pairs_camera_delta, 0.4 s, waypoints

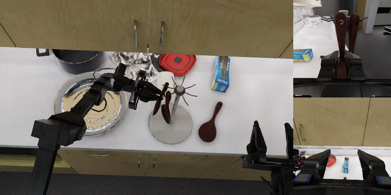R 300 69 598, 8 -92 39, 100 7 -4, 65. L 52 -6 907, 97 24 -9, -25 85 -46, 14. Camera 1021, 2 -47 -88

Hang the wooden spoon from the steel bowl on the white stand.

R: position x=+0 y=+0 z=-1 rotation rx=+0.1 ry=-0.2 rz=+0.0 | L: position x=+0 y=+1 z=+1 rotation rx=-0.2 ry=+0.0 rz=+0.0 grip=+13
